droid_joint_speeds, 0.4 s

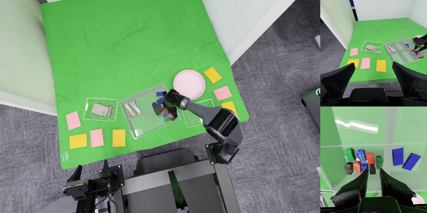R joints 34 117 -72 -2 48 -64, 310 -103 37, 0 -1 -100, 99 16 0, 30. L joints -1 -1 -27 -1 64 1, 108 298 252, 86 -3 -52, -5 -100 -3, 100. Camera 142 -2 884, 22 -6 -97, -24 -97 0

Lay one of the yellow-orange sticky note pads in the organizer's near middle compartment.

[0.00, 0.00, -0.01, 0.00, 0.00, 0.00, 0.69, 0.00, 0.00, 0.00, 0.00, 0.00, 0.00, 0.00]
